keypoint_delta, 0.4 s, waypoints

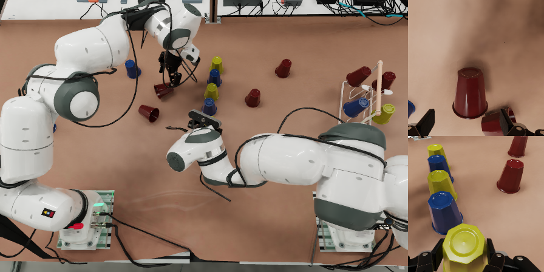R 13 970 399, 33 68 65, 90 -1 -44, 59. L -190 953 602, -39 89 -22, 48 0 -88, 88. Camera 1048, -2 94 33, 100 2 0

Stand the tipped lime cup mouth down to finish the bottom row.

R483505507532490493463491530 L500500500498500505502499496
